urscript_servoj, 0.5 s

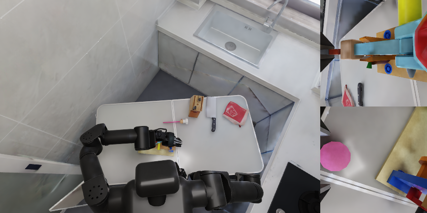R joints 6 -60 73 -138 -63 23 -65, 86 -121 63, 37 14 -92, 37 -93 1, 73. L joints -65 26 -86 -120 -128 -48 15, 261 -149 227, -14 -72 -67, 98 -20 1, 6. Camera 76 -20 1373, 35 -2 -93, -8 -100 0
servoj([0.1104, -1.0405, 1.2662, -2.4103, -1.0911, 0.3955, -1.1352]) # right
rq_move(80) # right
servoj([-1.1405, 0.4619, -1.4964, -2.0952, -2.2263, -0.8342, 0.2601]) # left
rq_move(241) # left

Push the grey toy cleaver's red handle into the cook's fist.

rq_move(79) # right
servoj([-1.1415, 0.4934, -1.5095, -2.1087, -2.2424, -0.8110, 0.2791]) # left
rq_move(255) # left
